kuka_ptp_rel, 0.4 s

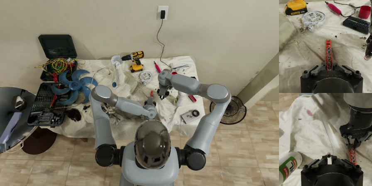R joints -132 -66 86 89 14 19 -67, 498 -112 79, 3 -1 -100, 30 96 0, 11. L joints 149 72 -86 -110 -137 -19 -64, 518 -27 14, 70 -9 -71, -12 -99 0, 15. Camera -160 33 1273, 51 3 -86, 2 -100 -2

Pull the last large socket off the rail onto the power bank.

R: PTP_REL {A1 5.27, A2 7.06, A3 -4.24, A4 9.94, A5 -0.66, A6 -2.70, A7 1.64}
R: GRIP(0.0)
L: GRIP(8.5)
